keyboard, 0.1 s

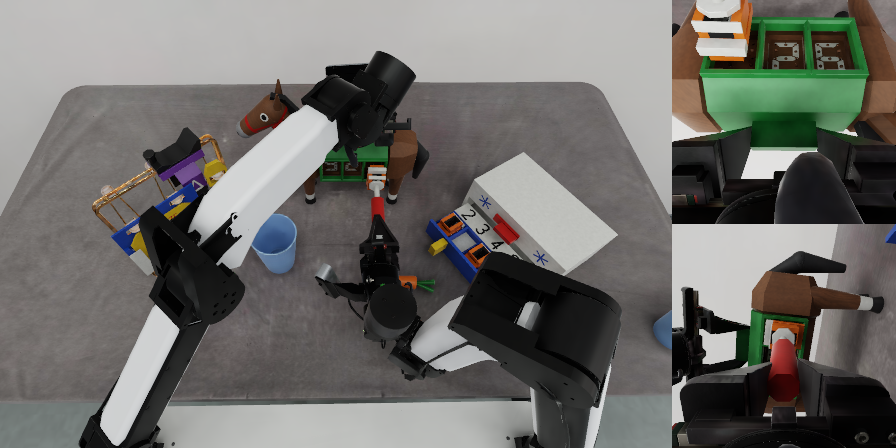R 72 565 346, 0 -2 100, 11 99 2, 22. L 31 498 501, 0 72 69, -100 0 -1, 56. Camera 695, 0 85 52, 100 0 0

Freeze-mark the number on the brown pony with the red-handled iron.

R> w4 x22 L> x41
